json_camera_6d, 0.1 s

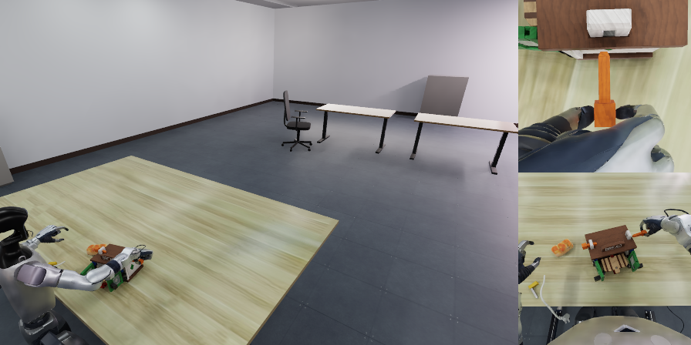R -602 457 1426, -27 85 44, 31 -36 88, 17, tips -6 80 132, -3 111 131, -12 81 87, -26 81 86, -39 85 77. L -1022 328 1466, 62 35 70, 23 -94 27, 41, tips 0 71 135, 0 126 135, 12 82 88, 27 82 88, 40 85 79. Camera 1109, 0 -91 -41
{"right": {"position": [-0.602, 0.457, 1.426], "rotation": [-0.912, -0.376, 0.165, 0.307, -0.360, 0.881], "gripper": 0.017, "thumb": [-0.006, 0.080, 0.132], "index": [-0.003, 0.111, 0.131], "middle": [-0.012, 0.081, 0.087], "ring": [-0.026, 0.081, 0.086], "little": [-0.039, 0.085, 0.077]}, "left": {"position": [-1.022, 0.328, 1.466], "rotation": [-0.747, 0.003, 0.665, 0.233, -0.935, 0.267], "gripper": 0.041, "thumb": [0.000, 0.071, 0.135], "index": [0.000, 0.126, 0.135], "middle": [0.012, 0.082, 0.088], "ring": [0.027, 0.082, 0.088], "little": [0.040, 0.085, 0.079]}}

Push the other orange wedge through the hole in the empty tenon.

{"right": {"position": [-0.603, 0.447, 1.429], "rotation": [-0.918, -0.365, 0.152, 0.298, -0.384, 0.874], "gripper": 0.000, "thumb": [-0.006, 0.080, 0.132], "index": [-0.003, 0.111, 0.131], "middle": [-0.011, 0.081, 0.086], "ring": [-0.026, 0.081, 0.086], "little": [-0.039, 0.085, 0.077]}, "left": {"position": [-1.022, 0.328, 1.466], "rotation": [-0.747, 0.002, 0.665, 0.233, -0.935, 0.266], "gripper": 0.045, "thumb": [0.000, 0.071, 0.135], "index": [0.000, 0.126, 0.135], "middle": [0.012, 0.082, 0.088], "ring": [0.027, 0.082, 0.088], "little": [0.040, 0.086, 0.079]}}
